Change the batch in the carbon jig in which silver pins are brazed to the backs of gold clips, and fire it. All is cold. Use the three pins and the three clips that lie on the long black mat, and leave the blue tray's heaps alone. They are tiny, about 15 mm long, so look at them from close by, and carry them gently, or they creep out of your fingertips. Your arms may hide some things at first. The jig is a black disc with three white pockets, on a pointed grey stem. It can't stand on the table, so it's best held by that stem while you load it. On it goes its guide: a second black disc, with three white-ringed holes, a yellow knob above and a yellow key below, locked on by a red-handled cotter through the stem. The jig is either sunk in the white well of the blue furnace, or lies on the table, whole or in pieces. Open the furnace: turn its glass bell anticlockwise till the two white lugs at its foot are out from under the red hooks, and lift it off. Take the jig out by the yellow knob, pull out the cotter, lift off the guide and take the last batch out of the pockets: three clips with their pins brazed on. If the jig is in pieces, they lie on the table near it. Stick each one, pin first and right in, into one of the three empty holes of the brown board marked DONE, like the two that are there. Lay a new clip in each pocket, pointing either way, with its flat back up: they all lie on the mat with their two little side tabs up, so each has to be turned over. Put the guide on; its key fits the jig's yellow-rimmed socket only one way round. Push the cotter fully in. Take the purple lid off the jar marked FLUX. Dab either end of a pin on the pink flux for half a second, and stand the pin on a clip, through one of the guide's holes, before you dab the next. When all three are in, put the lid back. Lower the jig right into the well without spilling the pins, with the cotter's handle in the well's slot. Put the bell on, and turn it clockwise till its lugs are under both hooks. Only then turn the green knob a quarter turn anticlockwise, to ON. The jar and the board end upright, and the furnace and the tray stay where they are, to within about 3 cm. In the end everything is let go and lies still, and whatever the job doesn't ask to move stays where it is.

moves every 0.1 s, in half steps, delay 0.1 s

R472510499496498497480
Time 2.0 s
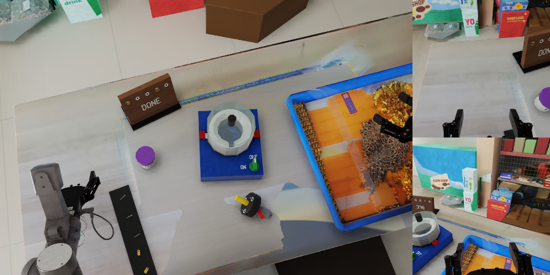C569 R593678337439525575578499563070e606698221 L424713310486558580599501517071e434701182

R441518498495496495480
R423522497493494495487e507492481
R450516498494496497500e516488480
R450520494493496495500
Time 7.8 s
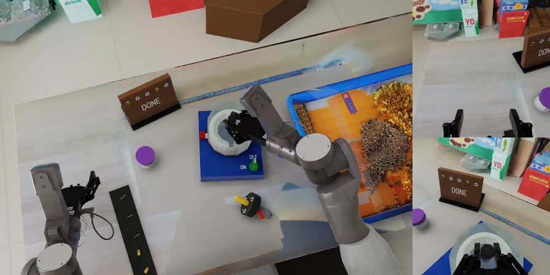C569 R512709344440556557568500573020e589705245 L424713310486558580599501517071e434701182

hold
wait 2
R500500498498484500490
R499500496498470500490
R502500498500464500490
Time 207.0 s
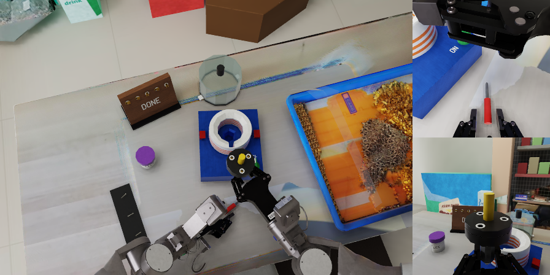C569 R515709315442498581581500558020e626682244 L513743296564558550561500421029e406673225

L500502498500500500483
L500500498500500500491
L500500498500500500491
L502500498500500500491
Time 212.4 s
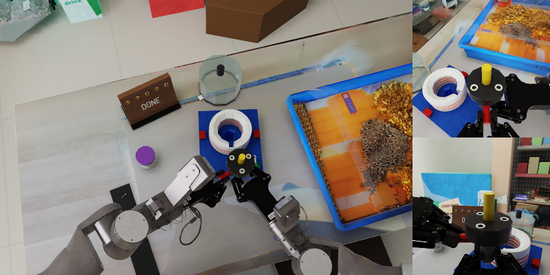C569 R515709315442498581581500558020e626682244 L511703307571549550557501418010e399660225

L511500508
L509500506
L504500501
R496498497
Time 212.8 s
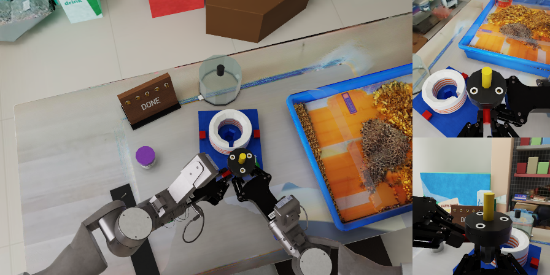C569 R516709316442498582582500558020e626682244 L512703308571549550557501418010e400661227

R496498497
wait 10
L502498500500500500519
L502498500500500500519
L502500500500502500515
R506504503
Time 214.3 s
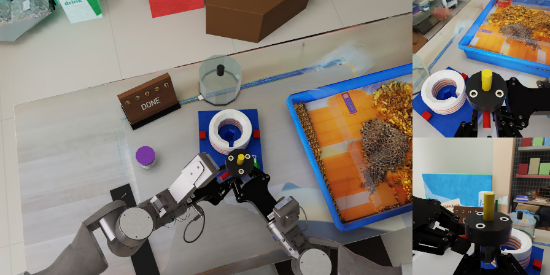C569 R515708315441498581581500559020e626683244 L513703308571549550557501418026e400661227

R506504503
R504504503
R504504503
R504504503 L484488489
R504502503 L467478478
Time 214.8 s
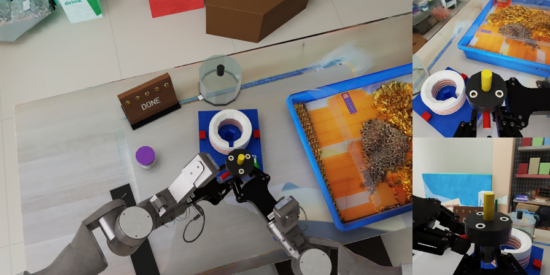C569 R515709315442498581581500558020e626683244 L512702308572549549556501417027e400660226

R504502503 L447482499497492504540
L437494524495486507540
L440498532495484507529
L439508534495486507510
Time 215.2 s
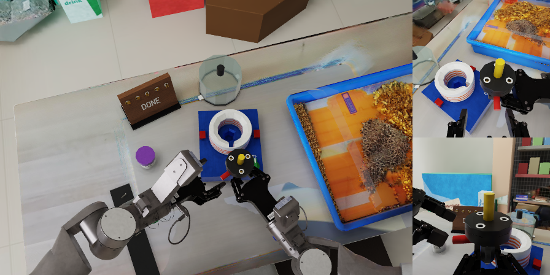C569 R515709315442498581581501558020e626683244 L502700309567553552561500421062e397657222

L437520534495486507500
L442524531495486505500
L444528529493488505500e498508489
L440532530493488505500
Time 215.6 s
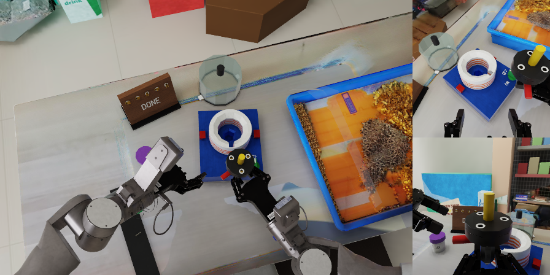C569 R515709315442498581581501558020e626683244 L492703315561557556567501426068e396655220

L442532531495486505500
L445534527495488505500
L444536529493488505500
L447536527493488505500
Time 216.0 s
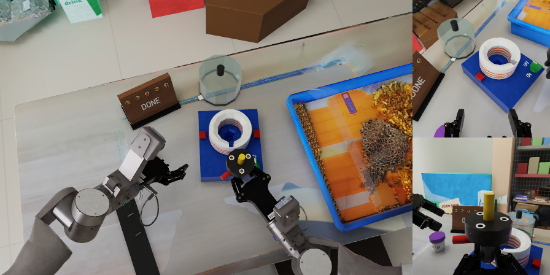C569 R515709315442498581581501558020e626683244 L480710321553561558574500432068e396656219

L447538526493488505500
L449540524493488503500
L454538523493490503500
L471526513495494503500
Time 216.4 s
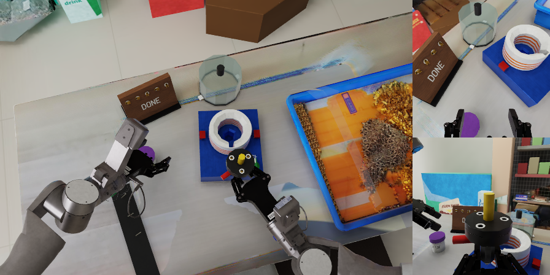C569 R515709315442498581581501558020e626683244 L469717327546565560579500439068e396657220

L480524509495494503500
L485526508495492503500
L485528506495492503500e506518501
L489524502496494501500e506518499
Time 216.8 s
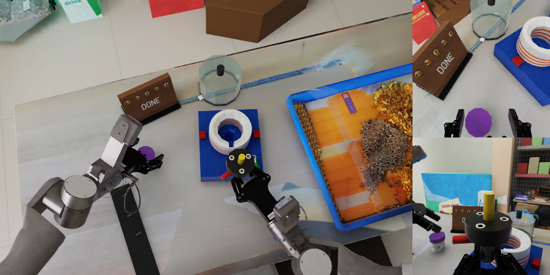C569 R515709315442498581581501558020e626683244 L465721329542568560582500443068e397658221

L489518502
L491516503498496502500
L491514505
L493514503498496502500
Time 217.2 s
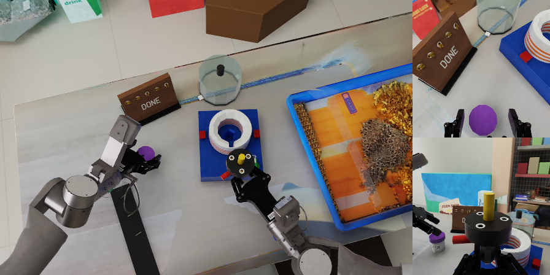C569 R515709315442498581581501558020e626683244 L463724330540569561584500445068e398660221

L491516503498496502500
L498512500
L498506498
L500504498
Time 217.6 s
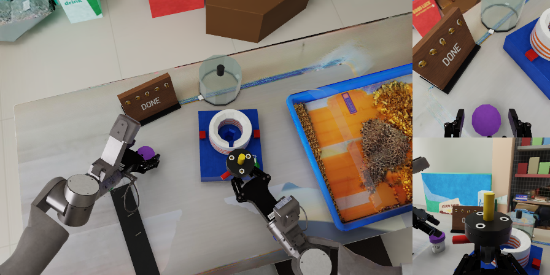C569 R515709315442498581581501558020e626683244 L462726331538570561585501447068e398661222

L500504498
L500504498
L500504498
L500504498
L500502498
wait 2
L498510498
L498518498498498500500
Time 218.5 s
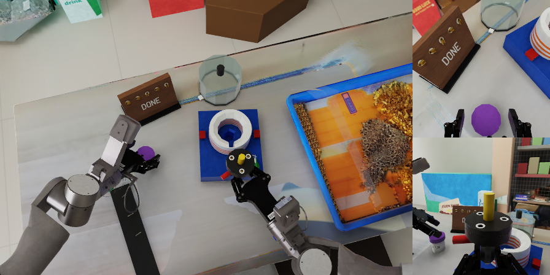C569 R515709315442498581581501558020e626683244 L462727331538570561585501447068e398661222

L498522498
L500518500
L500512500
L500510500
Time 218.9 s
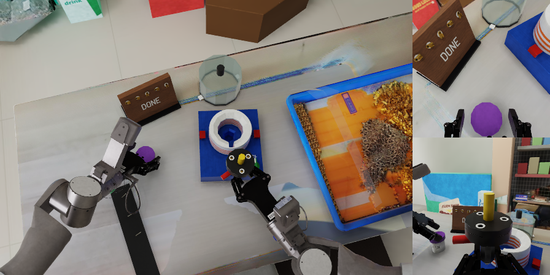C569 R515709315442498581581501558020e626683244 L462730331537570560585500447068e399662222

L500512500
L500516500
L500512498
L500506498500500500460
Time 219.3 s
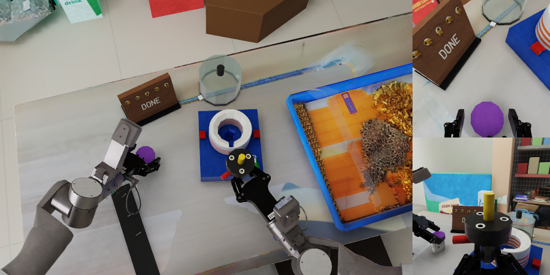C569 R515709315442498581581501558020e626683244 L462733331537570560585500448068e399663222

L500502500502500500460
L500500500500500500460
L498500500500500500460
L498500500500500500460
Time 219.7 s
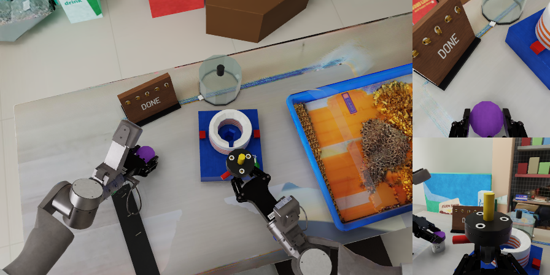C569 R515709315442498581581501558020e626683244 L462733331537570561585500448049e399663222

L500500500500500500460
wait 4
L498486500
L498472500
L496452501
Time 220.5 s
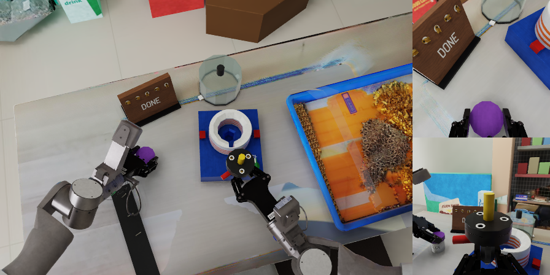C569 R515709315442498581581501558020e626683244 L462732330537571560585500447049e399663222

L493440503
L465458502
L439482502
L439498502
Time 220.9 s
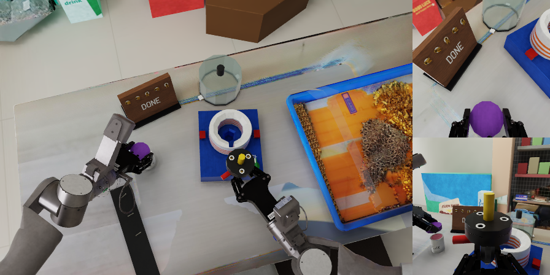C569 R515709315442498581581501558020e626683244 L458724330538570560585499447049e397659220

L447520501
L452538498
L450544496
L468546497
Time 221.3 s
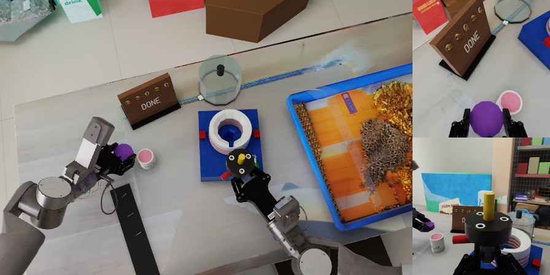C569 R515709315442498581581501558020e626683244 L447729330538570561585500447049e396658217

L486542500
L494542497
L496532497e508520499
L498526500e506520499
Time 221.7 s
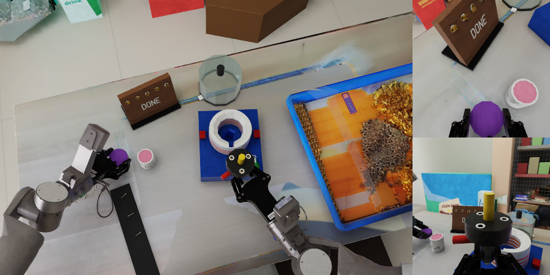C569 R515709315442498581581501558020e626683244 L444736330537570561585500448049e396660217

L498520502
L500512502
L500510502
L502512500
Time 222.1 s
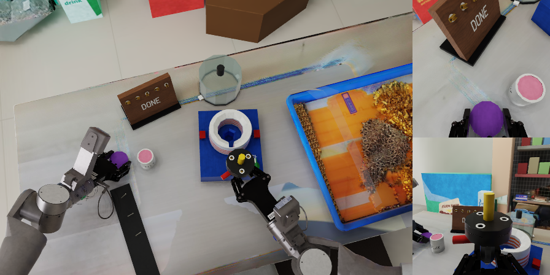C569 R515709315442498581581501558020e626683244 L443740330537570561585500448049e397663217

L500508500
L500510498
L500512500
L502510500
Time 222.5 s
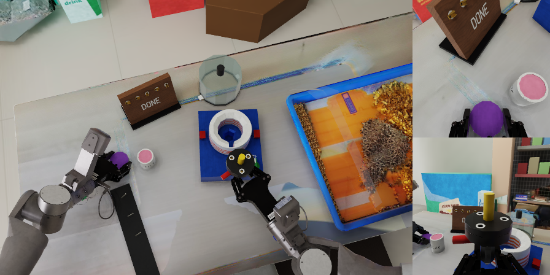C569 R515709315442498581581501558020e626683244 L443742330537570561585500448049e398663217

L502504500500500500519
L502498500500500500519
L500498500500500500516
hold
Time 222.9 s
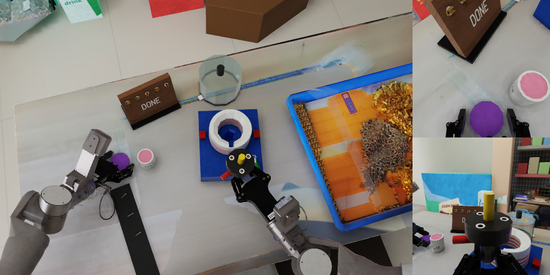C569 R515709315442498581581501558020e626683244 L443743330537570561585500448064e398664217

hold
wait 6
L500480500
L500460500
L504444487495504505460
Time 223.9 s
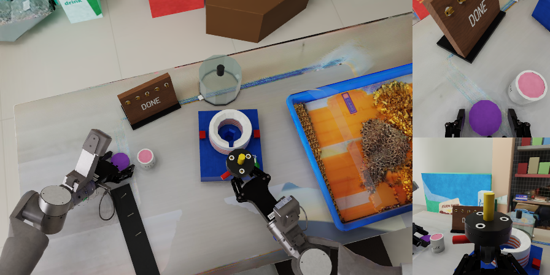C569 R515709315442498581581501558020e626683244 L444741329537571560585500448065e397663217

L507442471486508510460
L512460466481512515460
L512478466479512519476
L512492466476512520488
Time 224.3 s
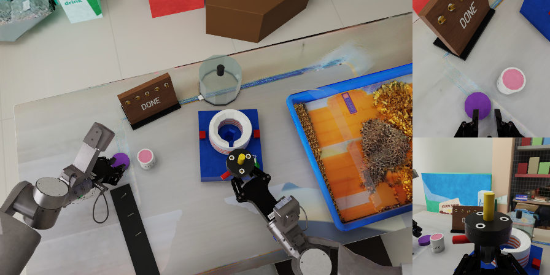C569 R515709315442498581581501558020e626683244 L444733323534580549582501443019e395657217

L513492470476514522500
L511492473476514522500
L510492475476514520500
L508496475476514520500
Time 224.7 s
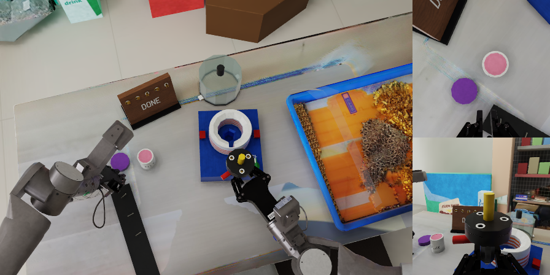C569 R515709315442498581581501558020e626683244 L446733315524592530577501436012e397653224

L506498475476512522500
L506500475476512522500
L506502477478514523500
L502512488485510518500e528456551
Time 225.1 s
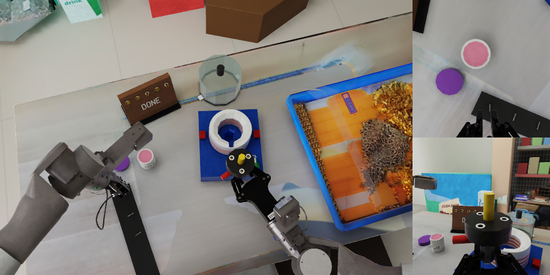C569 R515709315442498581581501558020e626683244 L448733309511599512570500429012e401647234

L501518496490506512500e524464540
L492518499494504511500
L496516497495504507500
L499516496493504505500
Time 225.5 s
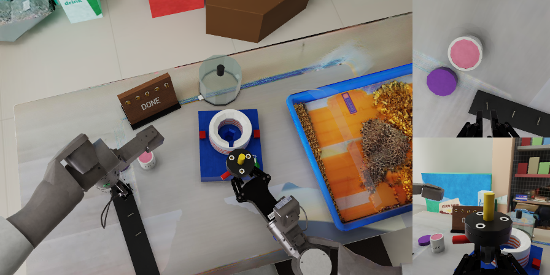C569 R515709315442498581581501558020e626683244 L448736308504600504567501426012e405642242

L498516498495504505500e520474526
L498514500495504507500e522472526
L492508501497502508500
L496504501
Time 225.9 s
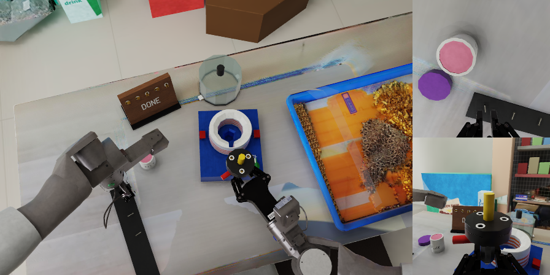C569 R515709315442498581581501558020e626683244 L448739307500600500565500424012e408639246

Le503492505
Le503490505
hold
hold
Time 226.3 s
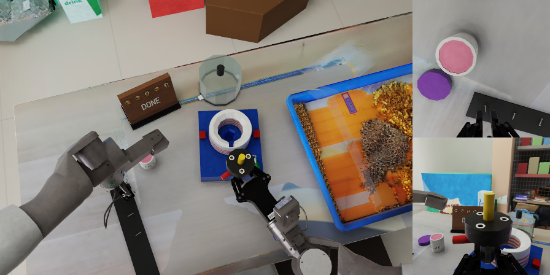C569 R515709315442498581581501558020e626683244 L448739307500600500565500424012e409638246

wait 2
L500510502500496500500
L498518500500492500500
L499522496498490500500
L501516496498494500500e507490507
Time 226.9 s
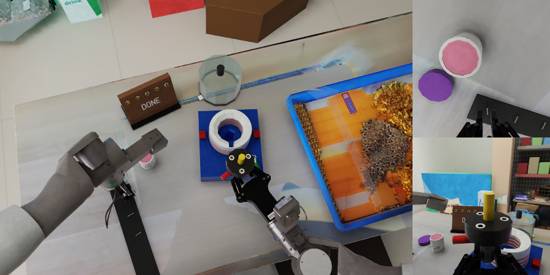C569 R515709315442498581581501558020e626683244 L448741307499600500568501426012e409639247

L498512498e509478510
L493510503502500502500
L496514501
L500512498
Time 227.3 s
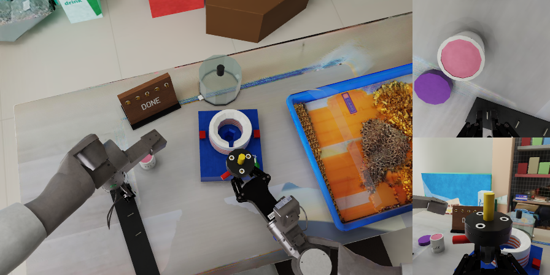C569 R515709315442498581581501558020e626683244 L447744307499600500569500428012e410638248

L501508496e512476512
L500504498e514468515
L491500503
L496502501500500502495
